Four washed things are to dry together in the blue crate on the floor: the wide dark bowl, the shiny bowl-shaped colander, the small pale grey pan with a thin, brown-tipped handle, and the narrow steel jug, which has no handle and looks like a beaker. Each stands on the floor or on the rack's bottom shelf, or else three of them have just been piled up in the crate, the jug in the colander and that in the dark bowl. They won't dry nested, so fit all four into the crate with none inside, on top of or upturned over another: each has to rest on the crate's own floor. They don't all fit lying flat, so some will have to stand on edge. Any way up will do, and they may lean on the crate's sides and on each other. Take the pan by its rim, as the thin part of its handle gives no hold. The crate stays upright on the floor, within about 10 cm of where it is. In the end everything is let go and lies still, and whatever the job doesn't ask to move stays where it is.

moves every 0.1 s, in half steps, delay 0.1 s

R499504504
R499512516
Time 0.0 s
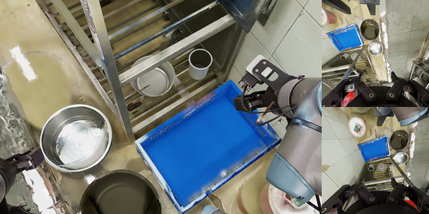C569 R555683329488589544404501472088 L418679290484587547405500468087

R495528534498502502500
R490548557495504503500
R479570579491504504500
R466596599491506504500
R446622615489506504500
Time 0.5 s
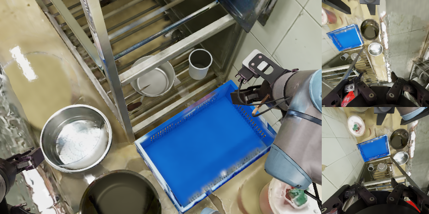C569 R554688335487589543404499473088 L418679290484587547405500468087

R422650624489508504500
R393676624487510503500
R364700618487512503500
R387660586491510502500
R366676571491510502500
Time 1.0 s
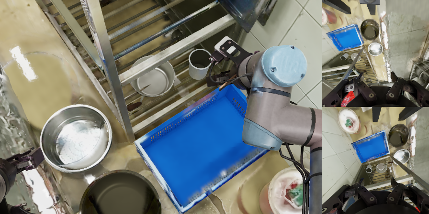C569 R542711353487592538403496477088 L418679290484587547405500468087

R343694554493510503500
R372658536494508501500
R346682520496508501500
R329700498496510501500
R359662490496508501500
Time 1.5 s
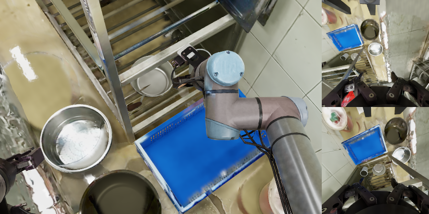C569 R521737362488593535402494482088 L418679290484587547405500468087

R341682468498510502500
R333696441498510502500
R366656447500508502500
R359670423500510502500
R359676402500510502500
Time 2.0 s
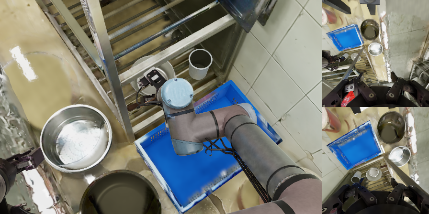C569 R498764357489593534401493487088 L418679290484587547405500468087

R358686379502510502500
R391646399502508502500
R402640387502508502500
R415630383502508502500
R422624379503508503500
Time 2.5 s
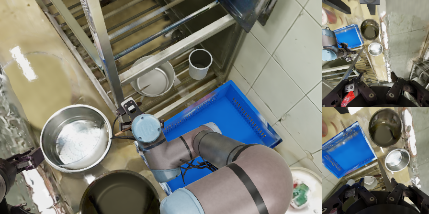C569 R479788342490593535401492492088 L418679290484587547405500468087

R434614381503508503500
R449594397503506503500
R464568421
R478544448
R488526469
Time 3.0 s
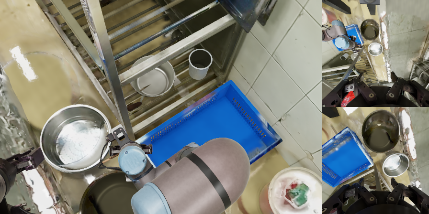C569 R470804326490592537401491495088 L418679290484587547405500468087

R493514484
R497506493
R499504496
hold
hold
